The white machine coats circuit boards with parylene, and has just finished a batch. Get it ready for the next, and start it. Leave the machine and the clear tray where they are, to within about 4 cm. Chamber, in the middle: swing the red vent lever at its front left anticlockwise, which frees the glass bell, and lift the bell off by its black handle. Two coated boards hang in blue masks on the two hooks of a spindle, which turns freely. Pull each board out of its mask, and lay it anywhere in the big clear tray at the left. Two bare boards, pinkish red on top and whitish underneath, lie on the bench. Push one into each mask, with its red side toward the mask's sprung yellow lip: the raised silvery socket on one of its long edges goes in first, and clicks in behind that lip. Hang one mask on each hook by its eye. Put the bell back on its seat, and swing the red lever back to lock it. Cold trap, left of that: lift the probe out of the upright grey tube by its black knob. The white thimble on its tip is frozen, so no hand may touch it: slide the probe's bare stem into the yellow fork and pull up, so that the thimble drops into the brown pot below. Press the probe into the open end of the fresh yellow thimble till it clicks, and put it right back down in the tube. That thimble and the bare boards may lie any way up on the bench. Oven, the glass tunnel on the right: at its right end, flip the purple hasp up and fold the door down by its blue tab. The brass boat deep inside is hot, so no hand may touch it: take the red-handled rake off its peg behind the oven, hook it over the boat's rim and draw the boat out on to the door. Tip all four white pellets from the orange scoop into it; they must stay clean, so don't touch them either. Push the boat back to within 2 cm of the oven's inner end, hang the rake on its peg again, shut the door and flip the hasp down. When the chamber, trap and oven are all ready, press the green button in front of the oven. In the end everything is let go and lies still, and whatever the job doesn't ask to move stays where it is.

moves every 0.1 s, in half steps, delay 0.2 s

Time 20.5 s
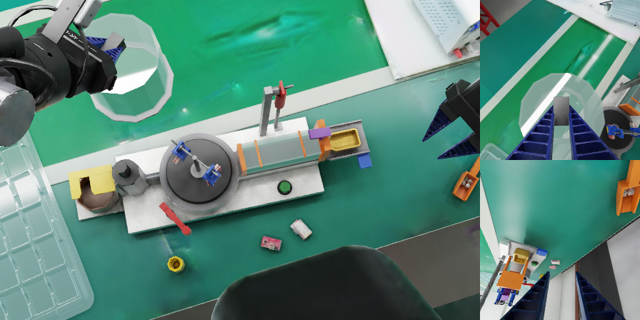C577 R580748315457585471567508427038e614675277 L447707345538571559584501445020e406673245

R609574494511474478500 L480626511
R573552495509482486500 L485594508
R545532495503490490500 L488564505
R520516498501494496500 L493534508
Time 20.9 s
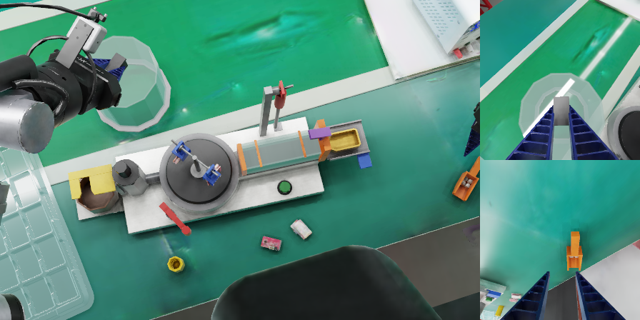C577 R604764314478593472582502443038e612675279 L443734347537572559585500447020e411685242

R502506499 L499526504
L501508504502500499523
L501502502502500499523
L500502500500500500518
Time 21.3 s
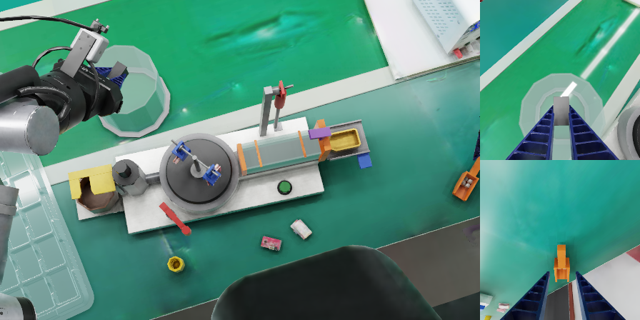C577 R608767314482594472584500445038e612676279 L442742348537571560585500448022e413688242

hold
hold
hold
hold
